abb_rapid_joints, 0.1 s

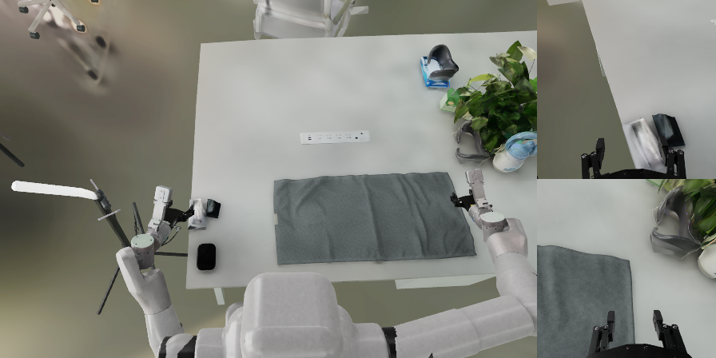R joints 88 78 -129 -61 83 2 10, 487 -677 90, 73 -19 -66, 4 -95 31, 50. L joints 3 16 -23 -116 16 56 -54, 465 333 122, 78 -22 -59, -27 -96 -1, 70. Camera 3 47 1225, 45 -2 -89, -4 -100 0
T_ROB_R: MoveAbsJ [87.9,78.0,-129.0,-61.1,82.7,2.0,9.6], vmax, fine, tool0;
T_ROB_R: g_MoveTo 49.8;
T_ROB_L: MoveAbsJ [2.9,15.6,-23.4,-115.6,15.5,55.8,-54.2], vmax, fine, tool0;
T_ROB_L: g_MoveTo 70.0;

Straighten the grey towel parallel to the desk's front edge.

T_ROB_R: MoveAbsJ [96.3,86.1,-126.8,-69.4,76.3,8.5,9.1], vmax, fine, tool0;
T_ROB_R: g_MoveTo 69.9;
